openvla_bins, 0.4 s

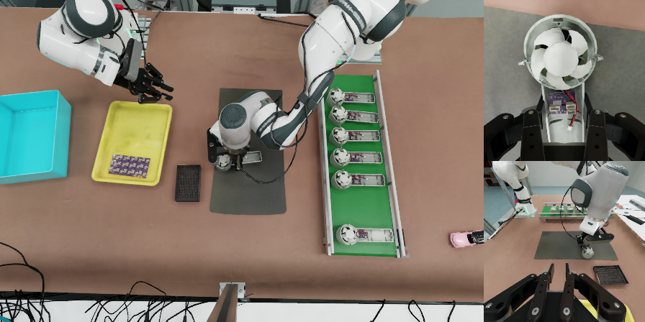R -234 -217 919, 74 24 62, -3 95 -32, 29. L -15 -5 1071, 1 31 95, -8 -95 31, 43. Camera 1039, 1 -32 -95

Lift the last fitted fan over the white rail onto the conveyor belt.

128 128 128 128 128 128 84 128 128 128 128 128 128 8
